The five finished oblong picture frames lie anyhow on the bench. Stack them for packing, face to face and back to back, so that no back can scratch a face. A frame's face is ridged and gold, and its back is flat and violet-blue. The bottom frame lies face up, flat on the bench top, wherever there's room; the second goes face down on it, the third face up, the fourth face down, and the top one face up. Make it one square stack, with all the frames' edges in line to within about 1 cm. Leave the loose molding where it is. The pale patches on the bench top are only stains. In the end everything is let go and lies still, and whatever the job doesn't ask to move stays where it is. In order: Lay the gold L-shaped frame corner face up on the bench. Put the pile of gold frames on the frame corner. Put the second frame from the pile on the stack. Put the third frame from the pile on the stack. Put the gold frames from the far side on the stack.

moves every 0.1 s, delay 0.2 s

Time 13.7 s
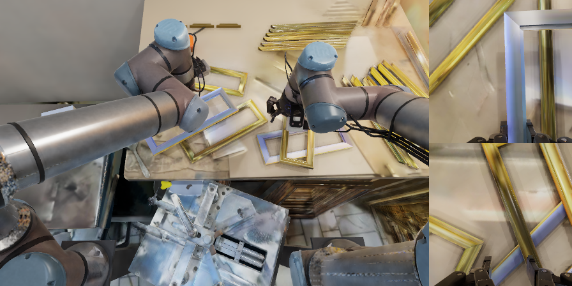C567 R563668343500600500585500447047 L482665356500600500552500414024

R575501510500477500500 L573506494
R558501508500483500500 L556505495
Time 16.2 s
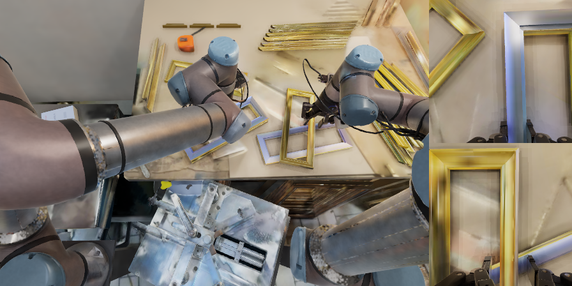C567 R593678348498600494597500477047 L508676355499600499551500414024

R500500500500500500466 L499501500500500500523
R499501499500500500476 L499500500500500500508
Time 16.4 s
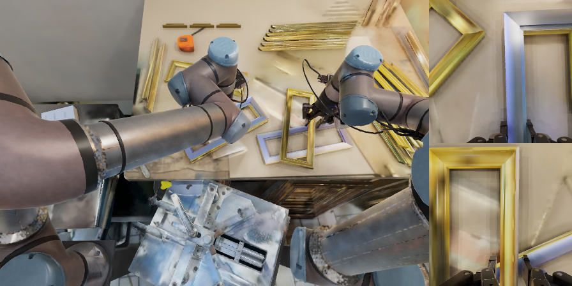C567 R593678347498600494597500477029 L508677355499600499551500414031

R499500499500500500476
R499500499500500500476
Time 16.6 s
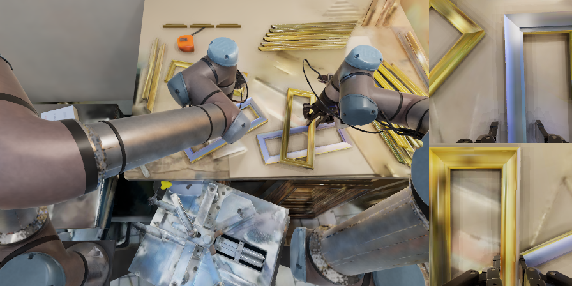C567 R594678348498600494597500477024 L508677355499600499551500414047

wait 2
R499492500 L500490500
R499483500 L500481500
R483468498500505500490 L483465501
R467454498501510500490 L466452503
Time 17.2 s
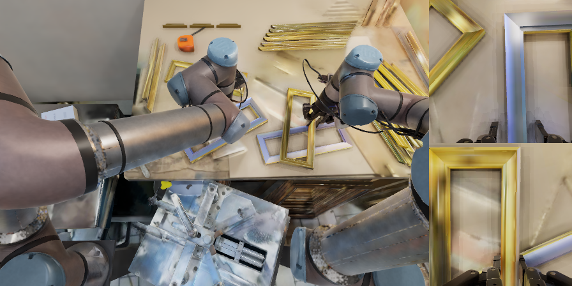C567 R593678347498600494597500476024 L508677355499600499551500414046

R442459496502518500490 L440457505
R421467494502525499490 L418466505
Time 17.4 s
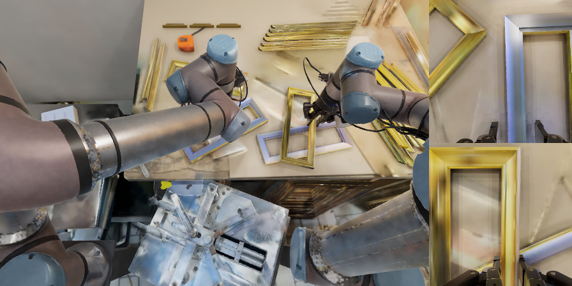C567 R592675347498600494597500475024 L507673355499600499551500414046

R406478492503529499490 L402477506
R397487491503532499490 L393485506
